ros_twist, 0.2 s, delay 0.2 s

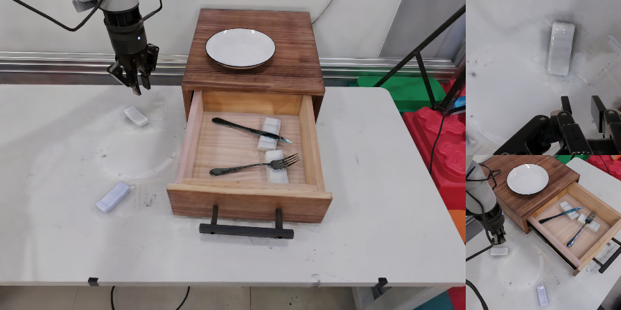R 597 246 125, 1 0 -100, 97 -23 1, 27. Camera 113 -214 622, 59 25 -77, 41 -91 1

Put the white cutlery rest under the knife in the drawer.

twist: {linear: {x: 0.000, y: 0.069, z: -0.108}, angular: {x: 0.01, y: -0.02, z: -0.31}}
gripper: {position: 0.051}
